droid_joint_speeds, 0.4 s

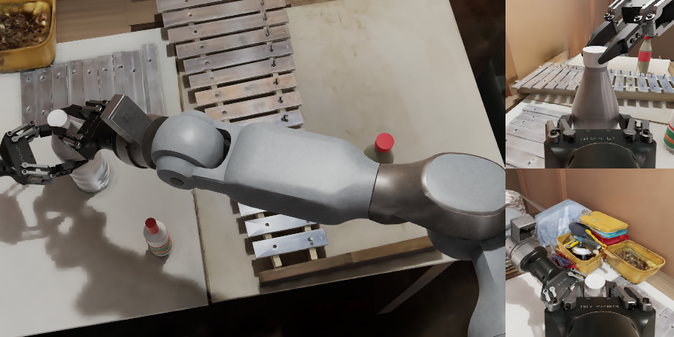R joints 11 88 -64 66 84 -21 11, 646 285 246, 53 70 -49, 80 -60 1, 31. L joints 5 -54 41 -13 -58 -21 87, 648 282 144, 27 -88 -38, -96 -30 0, 70. Camera 154 48 1153, 37 -6 -93, -16 -99 0

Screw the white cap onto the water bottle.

[0.00, 0.00, 0.00, 0.00, 0.00, 0.00, 0.00, 1.00, 0.37, 0.69, -0.04, -1.41, -0.06, 0.43, -1.09, 0.72]
